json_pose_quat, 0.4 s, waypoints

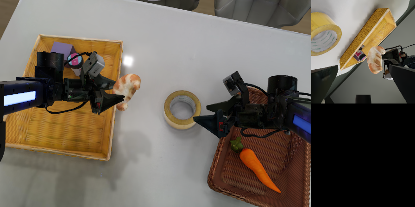R 391 -135 179, 17 87 -47, -58 47 66, 83. L 451 82 156, 17 -91 -37, 82 34 -47, 51. Camera 147 -26 895, 35 2 -94, 5 -100 0
{"right": {"position": [0.391, -0.135, 0.179], "rotation": [0.227, -0.223, 0.828, 0.462], "gripper": 0.083}, "left": {"position": [0.451, 0.082, 0.156], "rotation": [0.323, 0.346, 0.753, -0.458], "gripper": 0.051}}

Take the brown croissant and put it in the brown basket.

{"right": {"position": [0.411, -0.106, 0.186], "rotation": [0.269, -0.198, 0.770, 0.544]}, "left": {"position": [0.437, 0.032, 0.166], "rotation": [0.340, 0.254, 0.732, -0.533], "gripper": 0.032}}
